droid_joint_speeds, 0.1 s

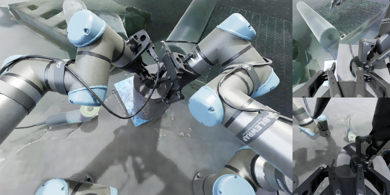R joints -54 -72 -119 -62 122 -69, 331 -48 309, -10 60 -80, 95 30 10, 60. L joints -100 -76 -115 -53 67 53, 428 -22 321, 31 -49 -82, -91 -39 -11, 61. Camera 72 2 745, 49 -3 -87, -2 -100 2

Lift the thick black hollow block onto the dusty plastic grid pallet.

[0.00, 0.00, -0.01, 0.01, 0.00, -0.02, 0.77, 0.02, 0.00, 0.03, -0.02, -0.01, 0.02, 0.77]
